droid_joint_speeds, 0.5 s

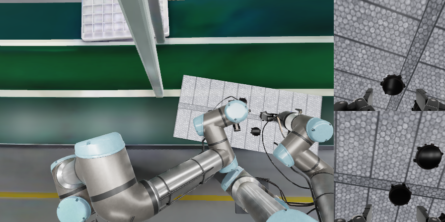R joints 50 -94 146 -155 -80 -38, 395 -482 60, 28 0 -96, 1 100 0, 74. L joints 21 -49 82 -138 -94 12, 385 -299 58, 3 -28 -96, 99 15 -1, 74. Camera 294 2 993, 13 3 -99, 0 -100 -3

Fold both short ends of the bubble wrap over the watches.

[-0.34, 0.43, -0.50, 0.29, -0.18, -0.21, 0.15, 0.15, -0.34, 0.50, 0.12, 0.10, -1.10, 0.15]
